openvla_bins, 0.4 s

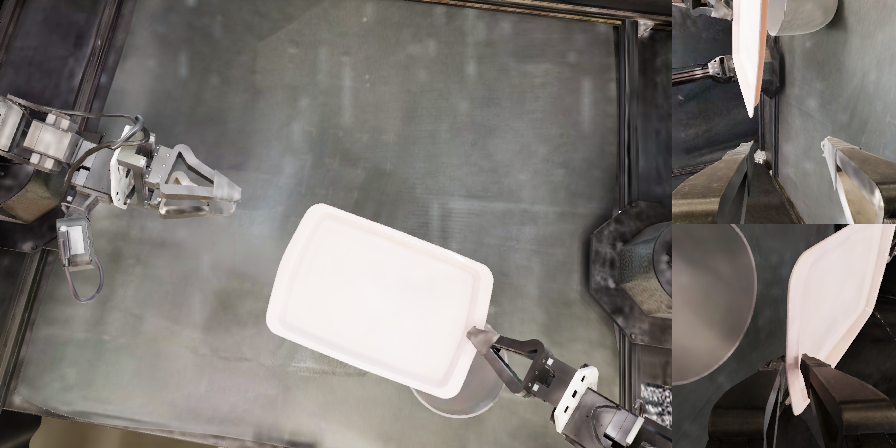R 151 120 499, -69 -35 63, -50 -40 -77, 7. L -118 -25 520, 90 34 27, -36 23 90, 46. Camera 698, 0 -24 -97

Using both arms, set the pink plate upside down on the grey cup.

132 129 127 128 128 128 0 137 140 126 134 141 138 182
